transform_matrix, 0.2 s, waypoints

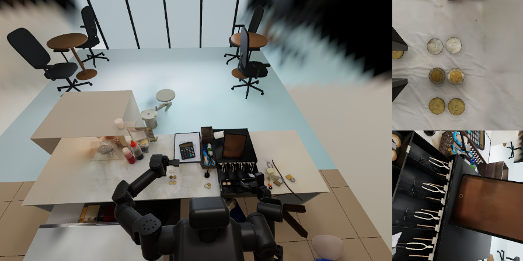R 366 -321 162, 81 23 -55, 28 -96 1, 107. L 484 270 49, -1 0 -100, -100 -1 1, 36. Camera -89 47 1243, 64 -2 -77, -4 -100 0
right matrix: 0.522 0.281 0.805 0.366 0.161 -0.960 0.231 -0.321 0.837 0.009 -0.546 0.162; gripper: 0.107
left matrix: 0.006 -1.000 -0.009 0.484 -1.000 -0.006 -0.003 0.270 0.003 0.009 -1.000 0.049; gripper: 0.036

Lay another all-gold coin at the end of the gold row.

left matrix: 0.019 -1.000 -0.002 0.505 -1.000 -0.019 -0.001 0.294 0.001 0.003 -1.000 0.052; gripper: 0.037
